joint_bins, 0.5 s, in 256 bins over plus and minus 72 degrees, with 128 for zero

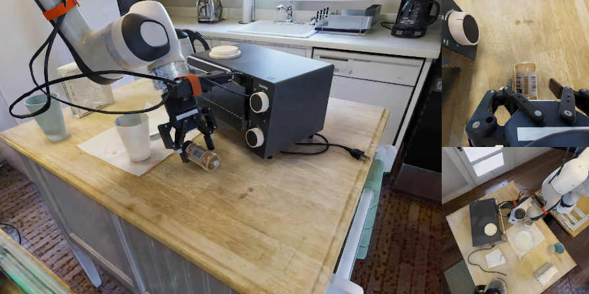R joints 20 22 -37 -139 -27 153 -64, 440 -212 34, -13 -40 -91, -96 28 1, 75. Camera 14 -558 405, 70 46 -54, 53 -85 -4

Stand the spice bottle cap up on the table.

142 142 125 134 121 116 145 218
